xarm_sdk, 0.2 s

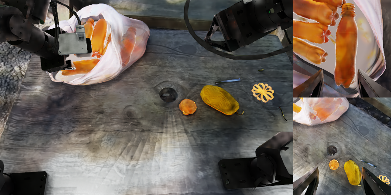R 228 -186 267, 48 28 -83, 50 -87 0, 65. L 336 174 86, 40 -27 -88, -92 -12 -38, 52. Camera -83 -1 550, 51 -7 -86, -7 -100 3
right.set_servo_cartesian([228.2, -185.9, 266.6, -179.7, -34.1, 29.9])
right.set_gripper_position(566)
left.set_servo_cartesian([336.5, 174.2, 86.1, -156.6, -17.3, -89.9])
left.set_gripper_position(451)

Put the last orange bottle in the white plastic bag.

right.set_servo_cartesian([228.3, -185.7, 266.8, -179.5, -34.1, 29.8])
right.set_gripper_position(574)
left.set_servo_cartesian([321.5, 188.6, 137.9, -161.2, -25.5, -73.5])
